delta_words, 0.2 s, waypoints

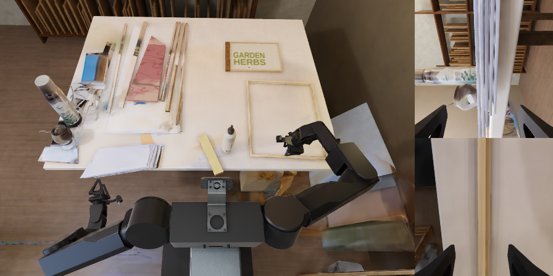R 417 1125 568, -25 97 0, 3 1 100, 47. L -488 1193 410, -14 0 99, -1 100 0, 64. Camera 1208, 2 87 49, 100 -2 0

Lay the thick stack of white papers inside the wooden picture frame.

R open 1 L right 1 down 1 away 3 tipaway 0 close 1
